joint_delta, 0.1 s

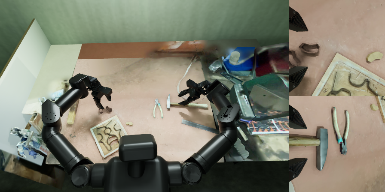R joints 76 -127 -54 -60 -60 -11 69, 550 -297 72, 7 63 -77, 100 -8 3, 61. L joints 72 134 65 -75 25 -7 -79, 518 245 84, -11 -19 -98, -87 50 0, 74. Camera -124 -49 1155, 55 1 -83, -1 -100 -2

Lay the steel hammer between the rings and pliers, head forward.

R497510502490491522499501 L500500500500500500500501
